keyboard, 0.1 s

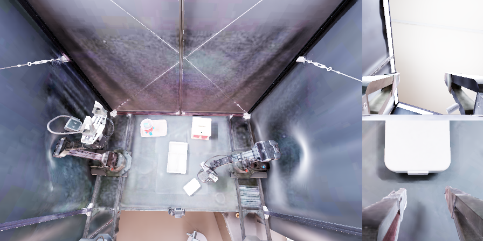R 157 1205 98, -50 77 -38, -63 -2 78, 35. L -311 504 267, 23 -94 24, -8 -27 -96, 64. Camera 1256, 1 91 42, 100 -1 0

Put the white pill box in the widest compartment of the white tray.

R> a1
